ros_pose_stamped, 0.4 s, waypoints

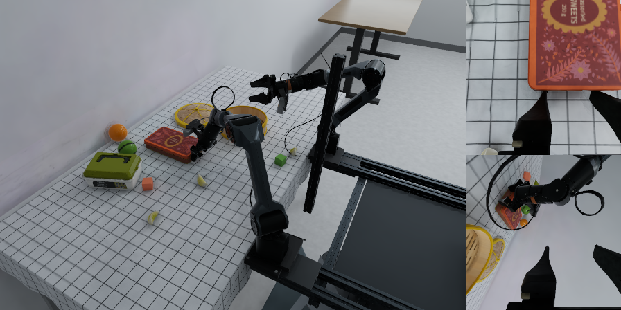R 279 -158 260, 76 65 -5, -19 30 93, 73. L 431 14 24, 46 1 -89, -2 -100 -2, 74. Camera -213 932 875, 37 -70 -61, -88 -47 1
right_pose: {position: {x: 0.2787, y: -0.1584, z: 0.2597}, orientation: {x: 0.182, y: 0.702, z: 0.562, w: 0.397}}
right_gripper: {position: 0.0734}
left_pose: {position: {x: 0.4313, y: 0.0135, z: 0.0238}, orientation: {x: -0.972, y: 0.013, z: -0.235, w: 0.008}}
left_gripper: {position: 0.0738}

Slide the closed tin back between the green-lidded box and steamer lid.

right_gripper: {position: 0.0741}
left_pose: {position: {x: 0.4937, y: 0.0150, z: 0.0311}, orientation: {x: -0.966, y: 0.012, z: -0.259, w: 0.001}}
left_gripper: {position: 0.0747}
